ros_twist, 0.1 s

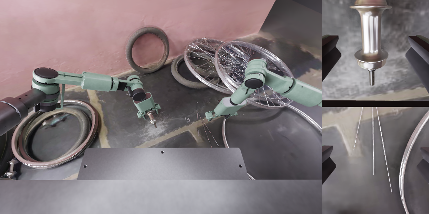R 501 -281 196, 16 3 -99, 15 -99 0, 75. L 603 69 64, 7 -16 -98, 38 -91 18, 65. Base. Camera 108 1 877, 56 1 -83, 0 -100 -1

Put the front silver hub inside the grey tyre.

right_twist: {linear: {x: 0.000, y: 0.000, z: 0.000}, angular: {x: 0.00, y: 0.00, z: 0.00}}
right_gripper: {position: 0.075}
left_twist: {linear: {x: -0.072, y: 0.006, z: 0.137}, angular: {x: 0.17, y: 0.05, z: 0.61}}
left_gripper: {position: 0.066}
cmd_vel: {linear: {x: 0.000, y: 0.000}, angular: {z: 0.01}}
